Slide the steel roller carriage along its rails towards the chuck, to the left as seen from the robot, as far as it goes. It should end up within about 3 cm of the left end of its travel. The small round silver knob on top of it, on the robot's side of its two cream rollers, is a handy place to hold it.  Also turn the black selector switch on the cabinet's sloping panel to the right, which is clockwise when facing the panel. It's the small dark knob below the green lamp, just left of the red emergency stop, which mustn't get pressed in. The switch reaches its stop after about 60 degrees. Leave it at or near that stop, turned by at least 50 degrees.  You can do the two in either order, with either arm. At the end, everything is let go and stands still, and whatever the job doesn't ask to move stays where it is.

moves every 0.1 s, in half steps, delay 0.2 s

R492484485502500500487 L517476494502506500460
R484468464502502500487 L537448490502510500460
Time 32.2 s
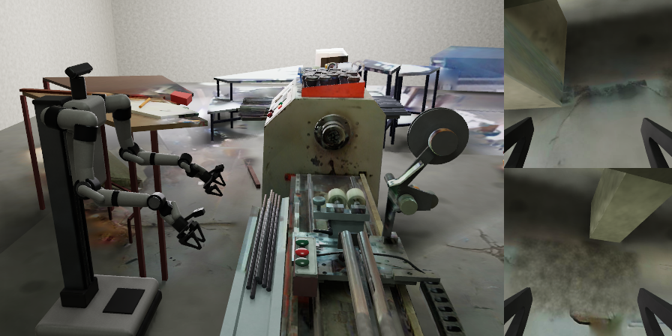C520 R449729643572567482494480402089e333676664 L463729783574567505488521403089e346676785

R473450441502502500492 L561416483504516500460
R465448433502502500500 L577394484506520497481
R463448434 L578390480506522497500
R463448435504500502500 L575394484506520497500
R465446437 L566394493506520499500
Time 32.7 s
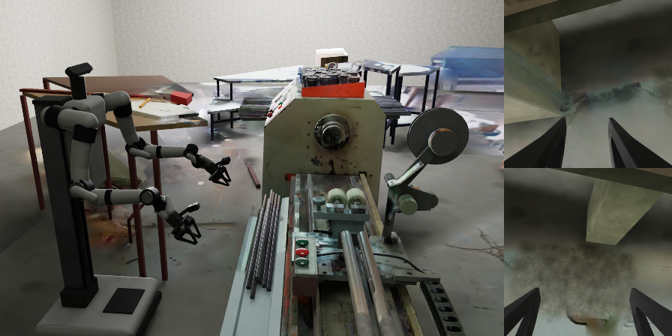C520 R445718634573566483493483402075e328675658 L473716779573568497476522405035e355669788

R465442435502502500500 L559388502508522499500
R465444439504502500500 L541380524508522497500
R463448438 L524380540508522497500
R465446437504500500500 L502390556506516499500
R467442439 L489396566506510499500
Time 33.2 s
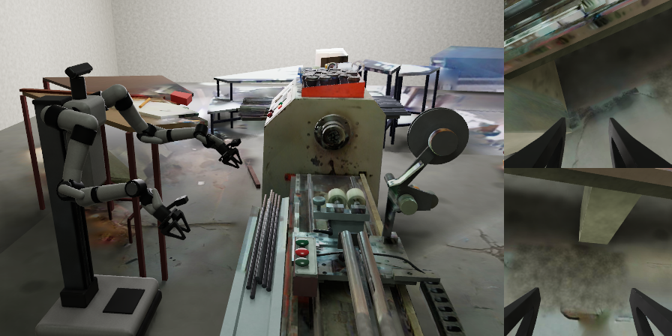C520 R437704618574566484491487401075e322672650 L485691779570570486458525413035e367654796

R467444439504500500500 L477404571504508498500
R468444441 L470412578504506498500
R466444441504502502500 L460422581504506500500
R466442441504502500500 L452438580504506502500
R467440439504500500500 L448444580504506502500
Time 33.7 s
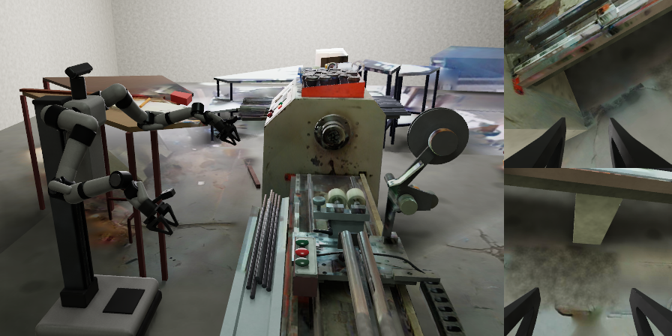C520 R429690602575565486490490401075e318667643 L481667796570569481450528418035e363643812

R467444439504500502500 L446446580
R465446435504502502500 L446448578502506502500
R467442437504502500500 L446450574502506502500
R467440437504502500500 L446450574504506502500
R469440437504502500500 L445452572504508502500
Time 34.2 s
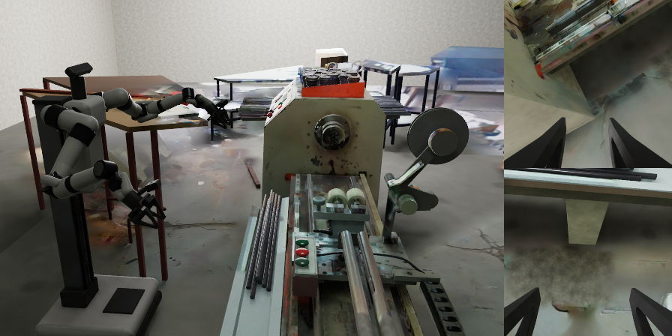C520 R421675587575565488490494401075e315660635 L468651817568570479447528420035e351635825

R469436435504502500500 L446454574502506502500
R469434435504502500500 L448456574502506504500
R472438441504502500500 L451462570502506504500
R476444448504502498500 L456462563
R482454460 L465470550
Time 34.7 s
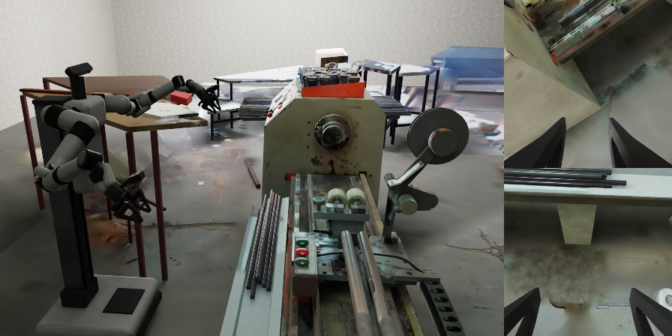C520 R413661571575565490489498401075e314651629 L454636836567570477443529423035e341630831

R484460465 L474478541502502502500
R494474483 L488490519
R499482492 L497496508
R502490498
R502492498
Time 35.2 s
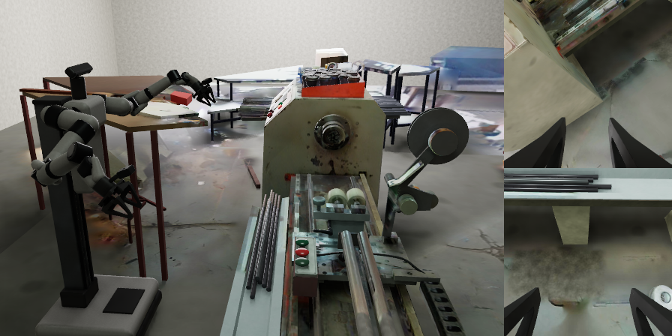C520 R408654563575565490487500401075e314645625 L448630846566571476442529424035e338629832

R502492498
R502492498
R502490498
R502492498
R500496498
R500496498
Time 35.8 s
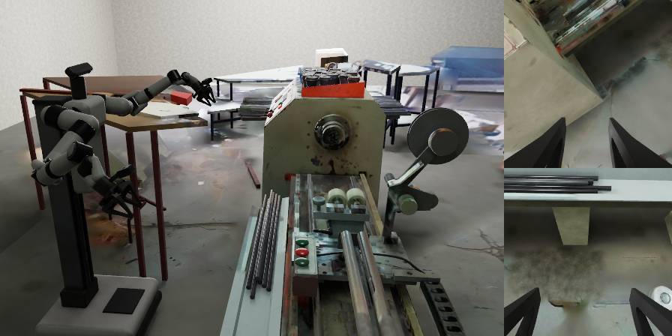C520 R409654563576565490488500401075e314644625 L448630846566571476441529425035e338629832

hold
B505501501
B510502503
B515503504
B518504504
B519504505
B519504505
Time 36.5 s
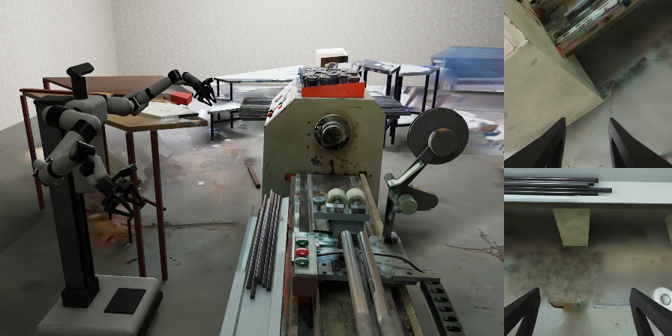C520 R411653563576565491488500401075e316644625 L449630846566571476441529424035e339629832

B519504505
B519504505
B519504505
B519505505
B519505504
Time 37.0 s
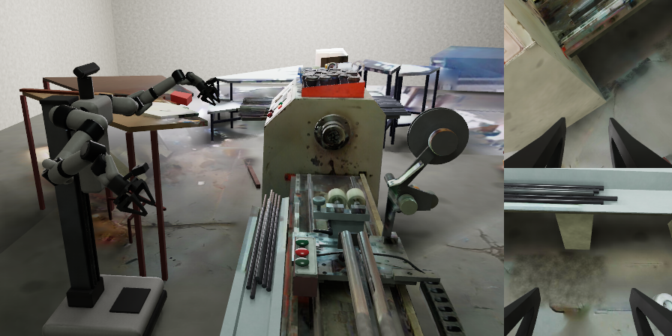C520 R420653565576564492489500401075e324644626 L454630849566571477442529424035e344629833

B519505504
B519504505
B519504505
B519504505
B519504505
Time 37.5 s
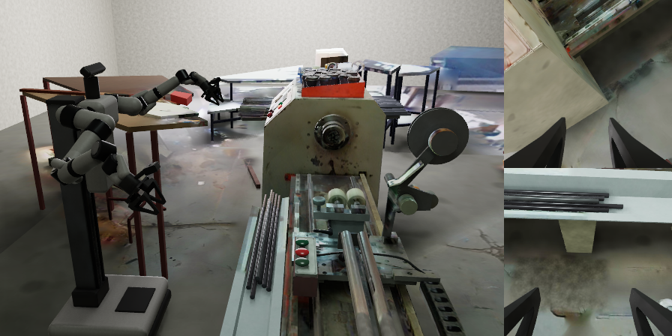C520 R428653567576564493491500400075e332644627 L459630851567571478443529423035e349629834

B520504505
B520504505
B520504505
B519505505
B519505505
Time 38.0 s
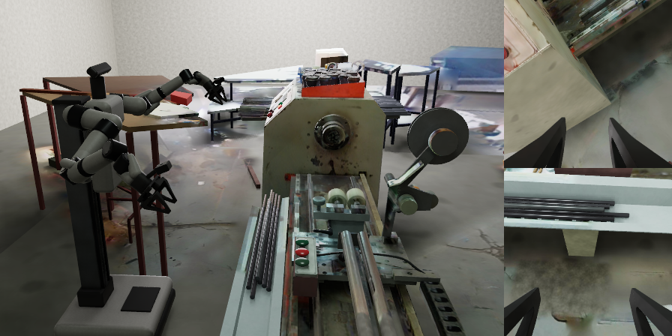C520 R437653569576564494492500400075e339644627 L463630854567571479444529422035e354629835

B519505504
B519504504
B519504505
B519504505
B519504505
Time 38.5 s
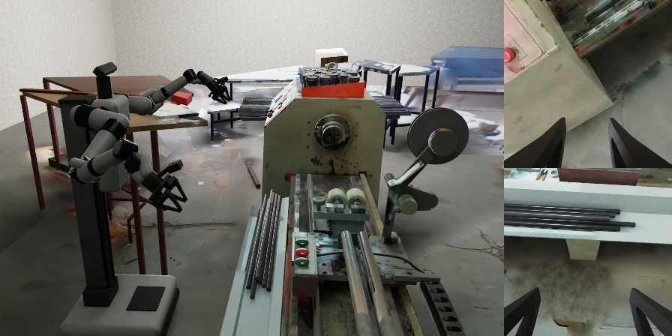C520 R445653572576564494493500400075e347644628 L468630856567571480445529421035e359629836

B519504505
B519504505
B519504505
B519505505
B519505505
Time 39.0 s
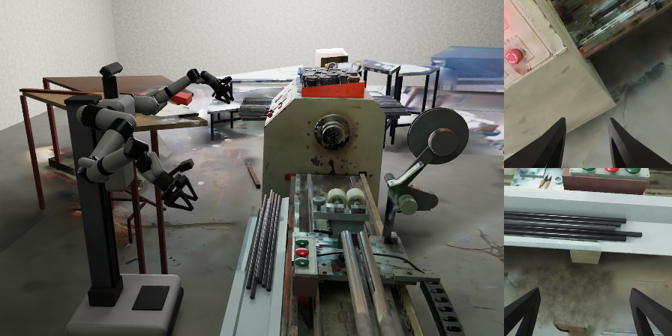C520 R453653574576564495494500400075e355644629 L473630859567571481446529421035e364629838

B520505505
B520504505
B520504505
B519504504
B519504504
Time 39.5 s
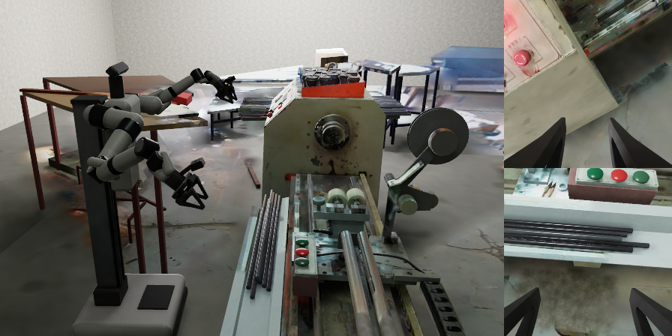C520 R462653577576564497496500400075e362644631 L477630862568571482448529420035e369629839

B519504505
B519504505
B519504505
B519505505
B519505505
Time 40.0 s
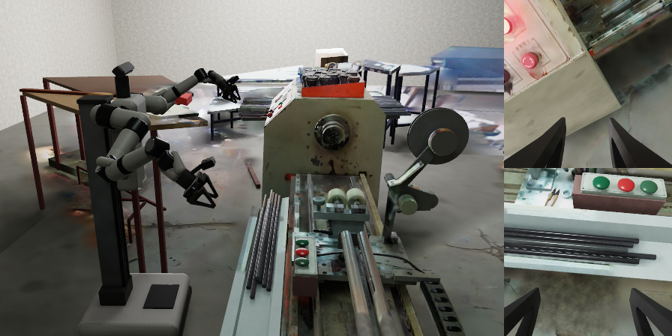C520 R470653579576564497497500400075e370644632 L482630864568571482448529419035e374629840

B519505505
B519504505
B519504505
B520504505
B520504505
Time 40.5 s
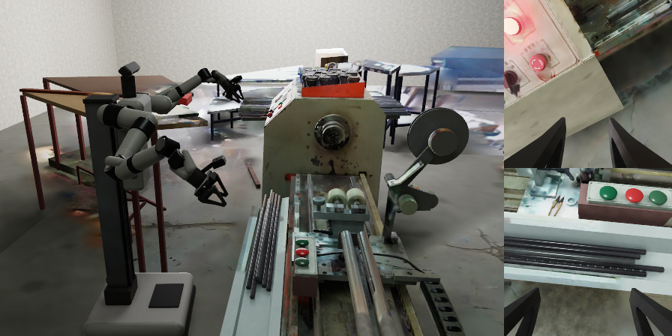C520 R478653582576564498498500400075e377644634 L486630867568571483450529419035e378629842

B520504505
B519504504
B519504504
B519504505
B519504505
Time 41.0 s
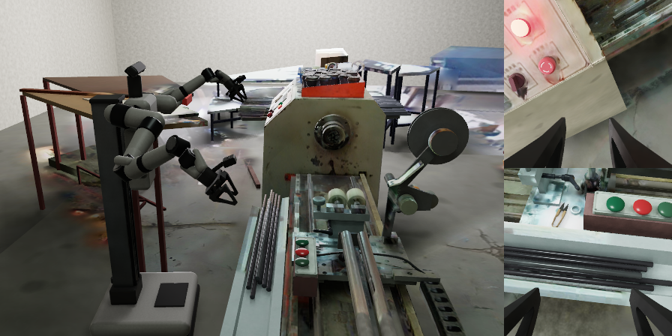C520 R486653585576564499500500400075e385644635 L491630870568571484451529418035e383629843

B519504505
B519504505
B519505505
B519505505
B519505505
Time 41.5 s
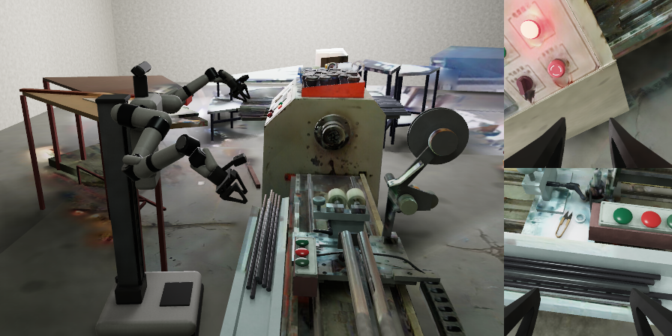C520 R494653588576564500501500400075e392644637 L495630873568571485452529417035e388629845

B519504505
B520504505
B520504505
B520504505
B519504504
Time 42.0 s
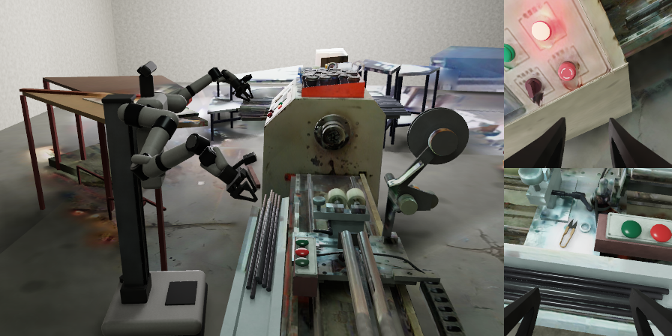C520 R502653591576564501502500400075e400644638 L500630876569571486453529417035e393629847

B519504504
B519504505
B519504505
B519504505
B519504505
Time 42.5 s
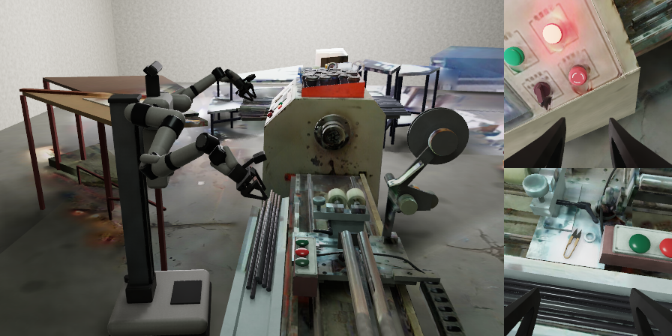C520 R510653594576564502503500400075e407644640 L504630879569571487454529416035e398629848

B519504505
B519504505
B519504505
B519504505
B520504505
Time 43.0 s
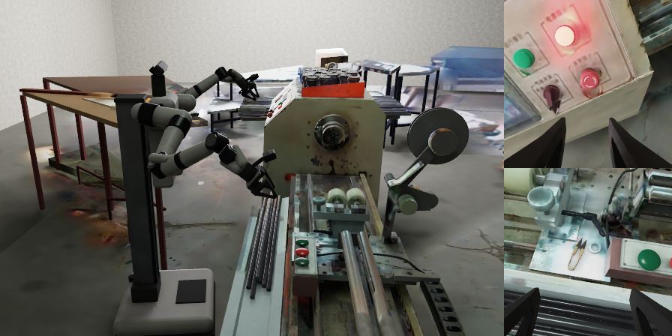C520 R518653597576564503505500400075e415644642 L508630882569571488455529416035e402629850

B520504505
B520505505
B519505504
B519505504
B519504505
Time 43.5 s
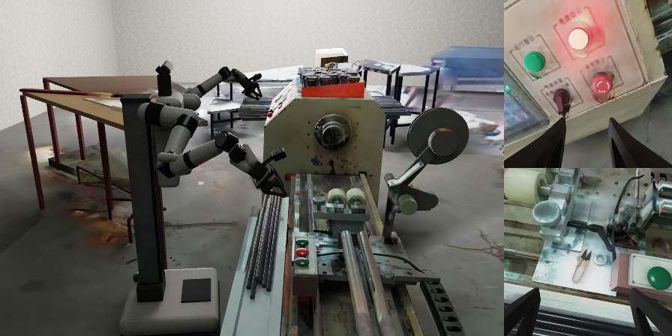C520 R527653600576564504506500400075e422644644 L513630886569571489456529415035e407629852

B519504505
B519504505
B519504505
B519504505
B519504505
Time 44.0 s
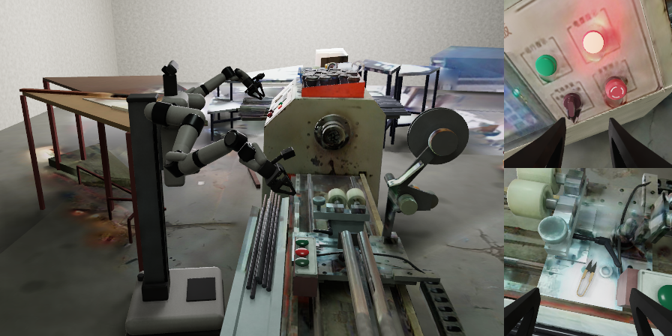C520 R534653604576564505507500400075e429644646 L517630889569571490457529414035e412629854

B520504505
B515503503
B510502502
B505501501
hold
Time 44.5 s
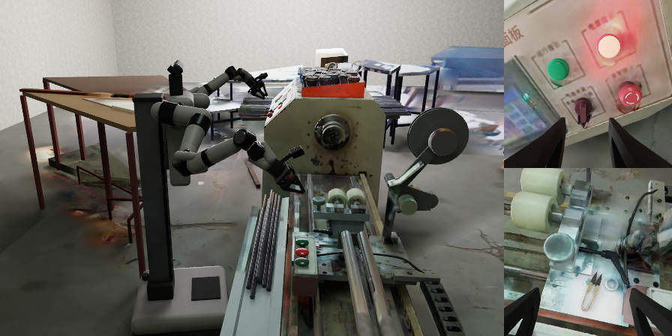C520 R542653607576564506509500400075e436644648 L521630892569571490458529414035e416629855

hold
hold
R516520518502498500500 L499524510
R531540535 L500548520
R532542538 L498554522498498500500
R535542536502498500500 L502560522
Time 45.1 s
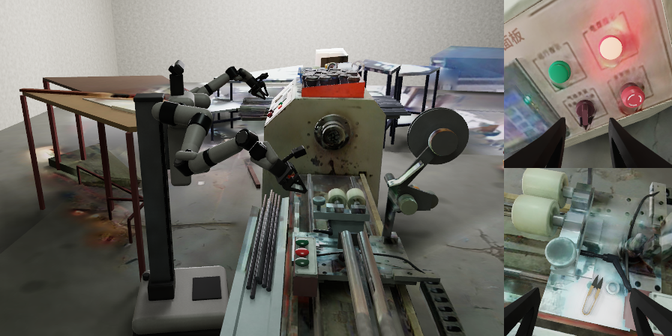C520 R544654609576564507509500400075e438644649 L522631892569571490457530415035e417630855

R539536530 L508552519500496498500
R537530528500496498500 L508548515
R521520512 L505524511
R520516504 L512518505
R522518500 L518516502
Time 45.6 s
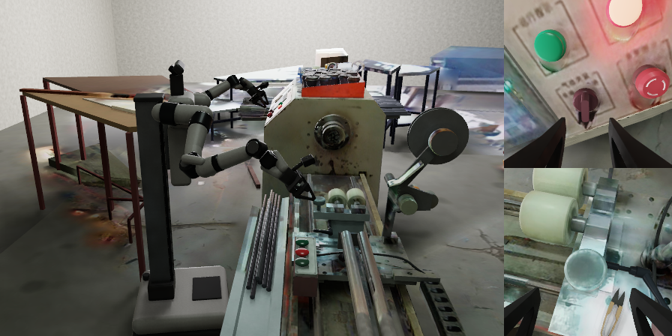C520 R552665618575565510512502401075e442648652 L523644897570571491459529414035e416634854

R522520502 L518516500
R518518500 L514506501
R516512500 L512502501
R514508501 L512504501
R512510501 L512506501
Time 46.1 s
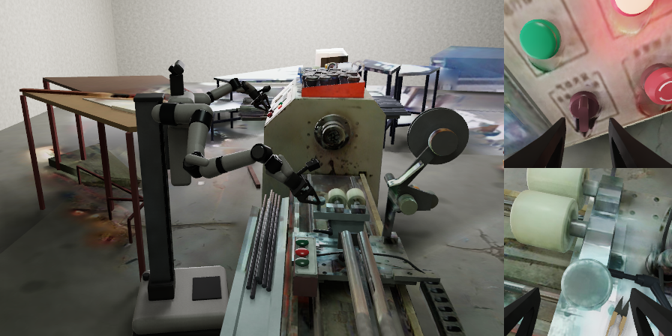C520 R557669618576565510512502401075e445647653 L525649897569572491459529414035e418634854

R512512501 L512504499
R512514501 L512504499
R510508499 L508500501
R504504498 L504498502
L502496502
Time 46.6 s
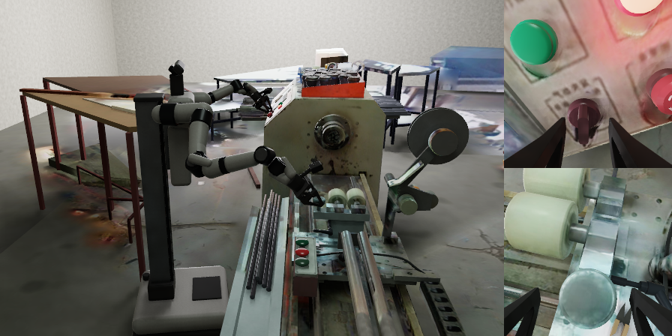C520 R560671619576565510512502401075e447647653 L528651897569572491459529414035e419634854

L502496500
L502496500
L502496500
hold
hold
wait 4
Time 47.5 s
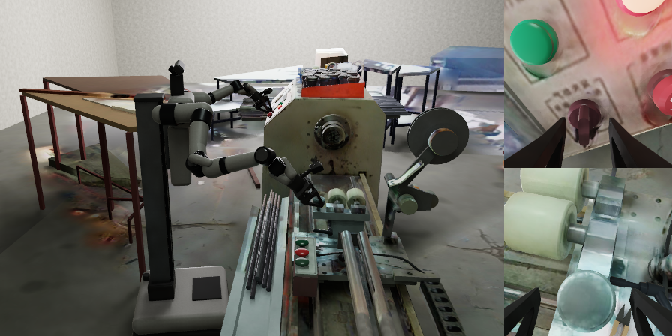C520 R560671618576564510512501401075e448647654 L528651897569571491459529414035e419634854

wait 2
R500500500500500500490 L500500500500500500490
R500500500500500500490 L500500500500500500490
R500500500500500500481 L500500500500500500481
R500500500500500500481 L500500500500500500483
R500500500500500500481 L500500500500500500486
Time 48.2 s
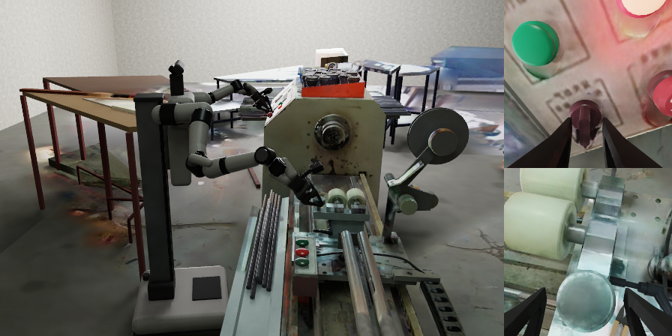C520 R560671618576564510512501401062e448647654 L528651897570571491459529414022e419634854

R500500500500500500481 L500502500498500500492
R500500502500500500481 L500502500498500500493
R500500502500500500490 L500502500500500500495
R500500502500500500490 L500500500500500500495
R500500502500500500490 L500502500516518500493
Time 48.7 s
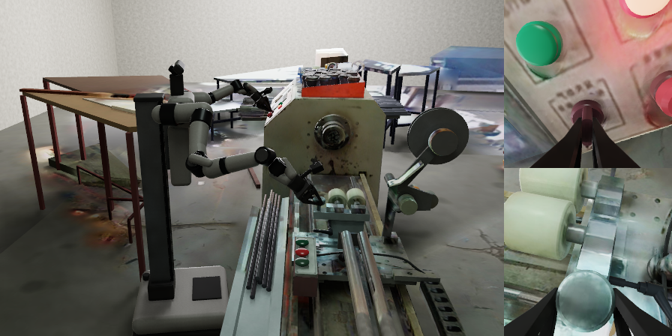C520 R560671618576564509512501401044e448647654 L528651897570571492460530414008e419634854

L500502500532534497493
L500502498549550495493
L498504500557558494493
L498504500559560492493
L500502502559558494493
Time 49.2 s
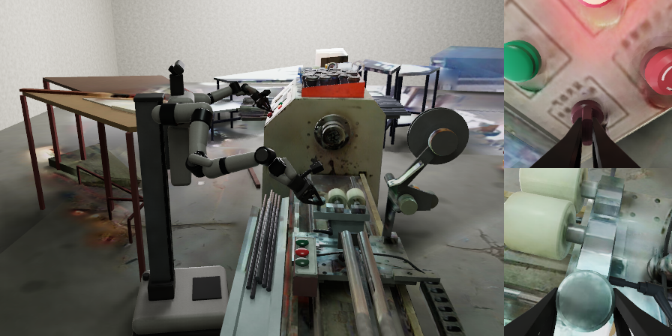C520 R560671618576564509511501401044e448647654 L528651897570571491440551438008e417634855

L500502502547546495493
L500500502539536496493
L500500502526524499493
L502500502518516500493
L502498502508508499493
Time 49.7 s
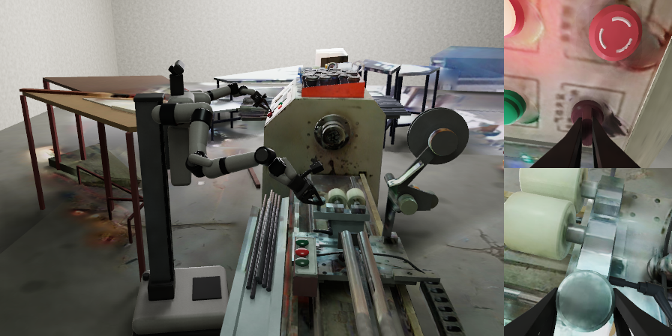C520 R560671618576564509511501401044e448647654 L528651897570571491429570493008e419628856

hold
hold
hold
R501502506 L502498502502500500540
R501500510 L500498502502500500540
R502500516 L498498502502500500534
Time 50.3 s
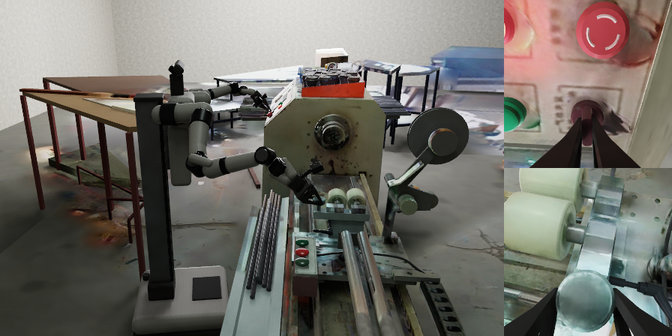C520 R560671618576564509511501401044e448647654 L528651897570571490429570501012e420625857

R502500520 L496500502502500500514
R503500526 L494502501
R505498533 L492506499
R504498539 L492502501
R504500543 L490502501
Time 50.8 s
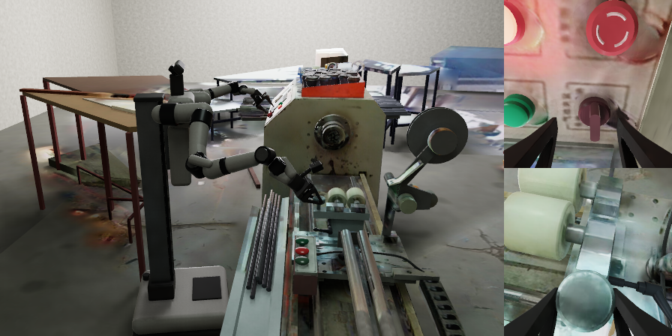C520 R560671621576564508511500401044e447649655 L528650897571570491430571501049e420626857

R505500549 L490500501
R507500553 L490502497
R506500559 L490502497
R508500563 L488500499
R509500569 L488500499
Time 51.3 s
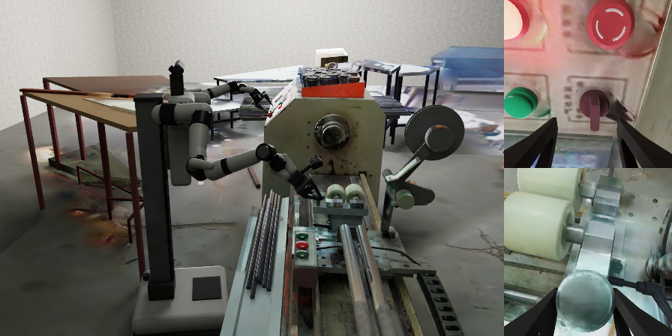C520 R561671630576564508510500401044e447652657 L527648898571570492430571501049e419626857

R509500573 L488500497
R510500577 L488500497
R510500581 L488500497
R510500583 L488500497
R509500585 L486502497
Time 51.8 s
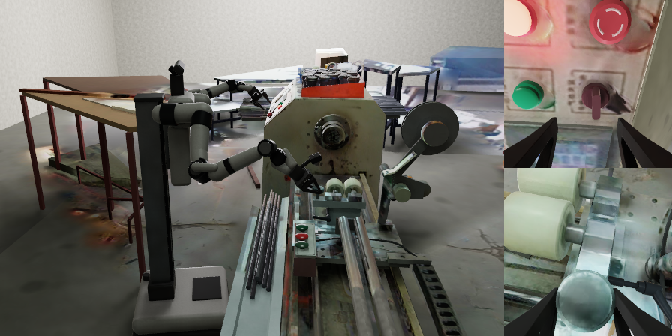C520 R563671645576564507510500401044e449657662 L524645899570571492429571502049e418627856

R508500559 L490506497
R508500559 L492506497
R508500563 L490504497
R507500551 L490502497
R508500561 L492502497
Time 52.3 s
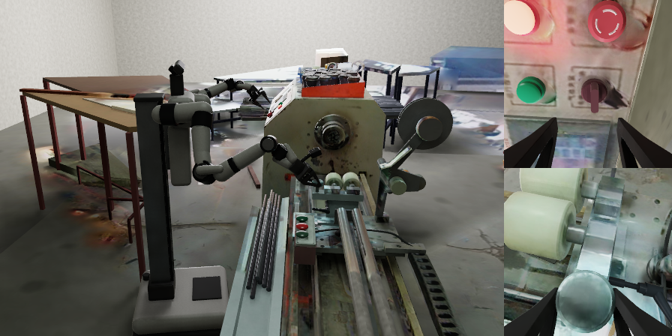C520 R565671662576564509511500401044e452662669 L522643899570571492429571502049e417628856

R509500571 L490502497
R507500567 L490502497
R509500573 L492502497
R508500581 L490504497
R508500577 L490504497
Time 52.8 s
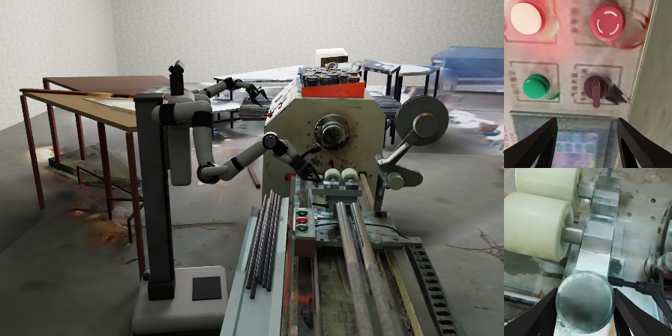C520 R567671674576564506509499400045e455665677 L521641899570571492429571502049e416629856

R508500581e515506530 L492504497
R510500583e517504534 L492504497
R508502577504496500490 L492502499
R508502577 L492500499
R508500579 L490502499
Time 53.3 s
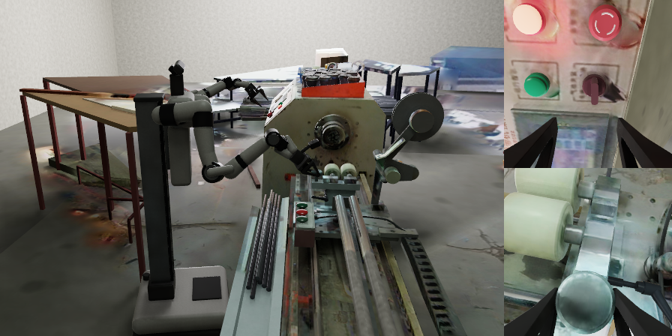C520 R568671691576564506509499400044e459667685 L520640899570571492429571502049e416630856

R509500573 L490504499
R508500577 L492506497
R508500579 L492504497
R509500573 L492502497
R508502577e511500565 L492502497
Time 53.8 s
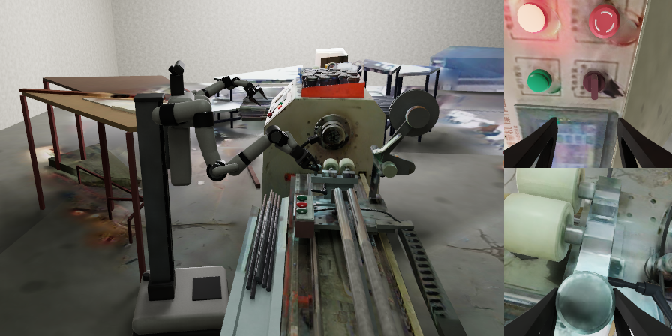C520 R570671707577564507509499400044e462668696 L518639899570571492429571502049e415630856

R510500579e511500571 L492504497
R508500575 L494506497
R508500577 L494504497
R510500579 L494504499
R509502573 L494504499
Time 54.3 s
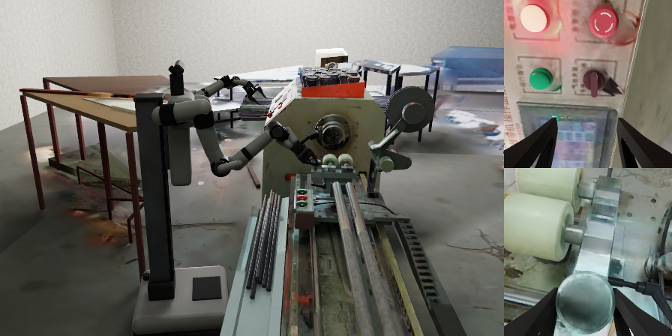C520 R572671724576564507509499400044e465668710 L517637899570571492429571502049e415631855

R510500579e503488567 L494504497
R510500581e500486574 L494502497
R508502577 L494504499
R508502577 L494506499
R508500577 L494506499
